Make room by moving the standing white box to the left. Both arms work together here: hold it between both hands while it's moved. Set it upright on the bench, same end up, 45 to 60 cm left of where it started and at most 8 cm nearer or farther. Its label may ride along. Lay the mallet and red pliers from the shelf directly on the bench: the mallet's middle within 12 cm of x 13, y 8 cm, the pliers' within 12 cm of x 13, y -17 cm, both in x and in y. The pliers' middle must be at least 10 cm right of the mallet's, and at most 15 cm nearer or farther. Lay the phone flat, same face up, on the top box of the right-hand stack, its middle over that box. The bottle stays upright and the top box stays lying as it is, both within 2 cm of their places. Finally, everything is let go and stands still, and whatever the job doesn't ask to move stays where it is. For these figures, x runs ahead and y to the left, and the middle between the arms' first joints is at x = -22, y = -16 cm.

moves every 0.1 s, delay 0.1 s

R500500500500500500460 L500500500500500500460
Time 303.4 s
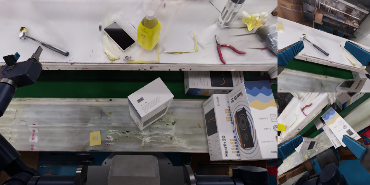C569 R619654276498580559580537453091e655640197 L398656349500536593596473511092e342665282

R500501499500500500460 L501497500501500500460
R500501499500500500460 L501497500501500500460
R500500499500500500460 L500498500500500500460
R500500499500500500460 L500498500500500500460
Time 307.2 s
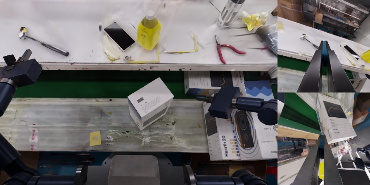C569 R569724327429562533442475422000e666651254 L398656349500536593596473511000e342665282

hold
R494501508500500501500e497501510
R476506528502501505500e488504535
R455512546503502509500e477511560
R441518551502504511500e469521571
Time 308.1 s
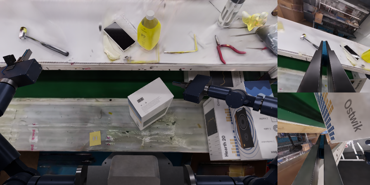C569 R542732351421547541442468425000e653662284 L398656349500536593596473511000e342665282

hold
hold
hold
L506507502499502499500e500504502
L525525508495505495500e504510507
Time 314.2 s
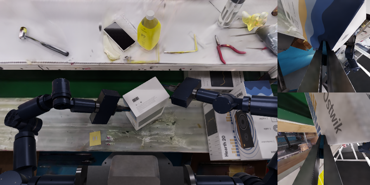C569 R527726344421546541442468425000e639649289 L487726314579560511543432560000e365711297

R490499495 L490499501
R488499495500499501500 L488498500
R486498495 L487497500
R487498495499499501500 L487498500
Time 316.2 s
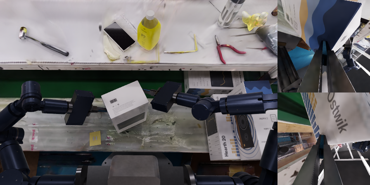C569 R503724337418544536447466422000e618645297 L460724312579561512543432559000e345713282

R490498496 L491498501
R489498496500499501500 L490498501
R487498495 L488497501
R486497495500498501500e485495500 L487497501
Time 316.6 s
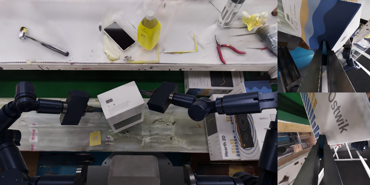C569 R498723336417543536448466421000e614644298 L455723312579561512544432559000e342713279

R486498495 L487497501
R486498495 L486497501
R486497495 L486497501
R490498496 L491498501
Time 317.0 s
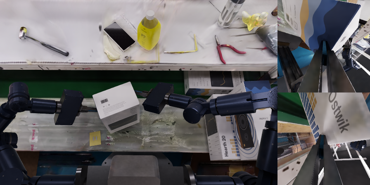C569 R493723334416542535450465421000e608643298 L449722312579561512544432559000e338713275

R491499496501498501500 L492498501500499499500
R488499496 L489498501
R486499496 L487499501
R485499495500499501500 L486499501
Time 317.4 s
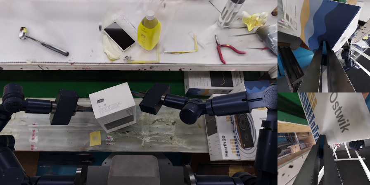C569 R489723333416542534451465420000e605643299 L444722312579561512543432559000e336714271

R486499495 L487499501
R486499495500498500500 L487499501
R491499496 L492498501
R491499496e488497498 L492498501
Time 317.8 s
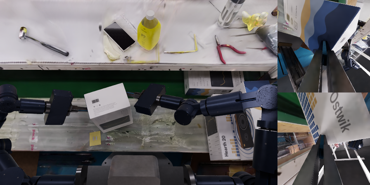C569 R484722332415541533452464420000e600643299 L439722312578561512543432559000e333714267

R487499496500499501500e485497498 L489499501
R485499495 L486499502
R486499495501498501500 L487498501500499500500
R486499495 L487498501
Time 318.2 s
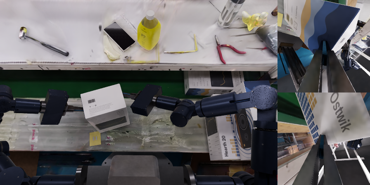C569 R479722331414541532453464420000e595643299 L434722313578561513543432559000e331714263

R486499495 L487499502
R491499497 L493499501
R491499497500498501500 L493498501
R487499496 L489498502
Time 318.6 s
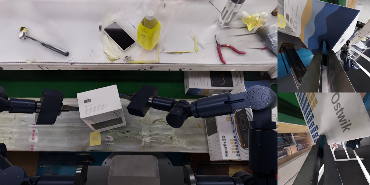C569 R475722330414540531454463419000e591643299 L429723313578561513543432560000e329713260

R485499495e484497496 L487498502
R486499495501498500500e484497496 L487498501
R486499495 L487499501
R486499495 L488499501
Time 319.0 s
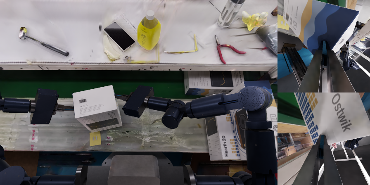C569 R470723329413540530455463418000e586643299 L423722313578561513543432560000e328713257

R485499495500498501500 L487498502
R485499495 L487498502
R486499496 L487499501
R485498496500499501500 L487499501500499499500
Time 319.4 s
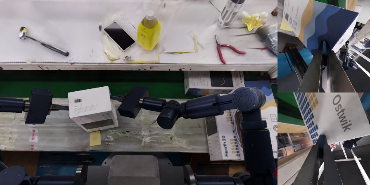C569 R464723328413539528457463418000e581645299 L417723314578561513543432560000e326712254

R485498496 L488498502
R486499495501498501500 L488498502
R486499495 L488498502
R485499496e487501496 L488498502
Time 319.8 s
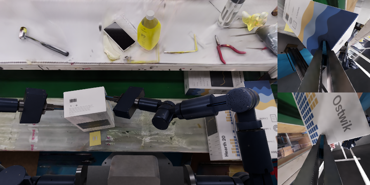C569 R459723327412538527458463417000e577646298 L411723314578561514543432560000e325712251

R485499495500498501500 L487498502
R485498495 L487498501
R485498496e487501496 L488498501
R486499496 L489498502
